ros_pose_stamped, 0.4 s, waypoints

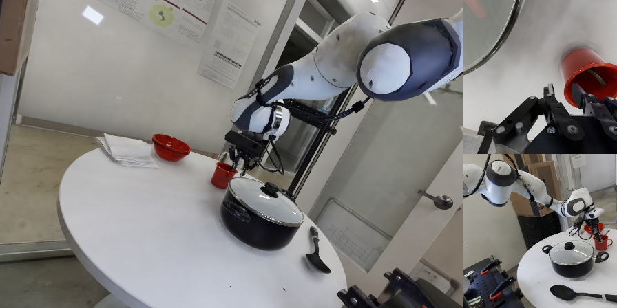R 771 -176 92, 14 -21 -97, 87 49 2, 34. Camera 142 458 369, 72 -65 -24, -53 -75 40
pose: {position: {x: 0.7715, y: -0.1759, z: 0.0919}, orientation: {x: 0.503, y: 0.855, z: -0.058, w: 0.115}}
gripper: {position: 0.0337}

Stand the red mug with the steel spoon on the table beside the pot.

pose: {position: {x: 0.7815, y: -0.1770, z: 0.0721}, orientation: {x: 0.502, y: 0.855, z: -0.050, w: 0.119}}
gripper: {position: 0.0341}
